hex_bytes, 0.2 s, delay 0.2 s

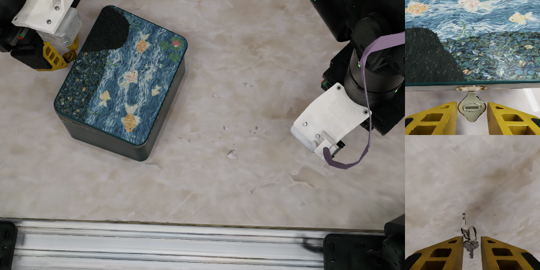R 202 606 280, 16 98 14, -67 1 74, 12. L -188 620 367, 53 82 -21, -37 0 -93, 23. Camera 709, 0 93 37, 100 0 0

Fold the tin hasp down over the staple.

800800800800800800FFF7FF7FC7FD800800800C76
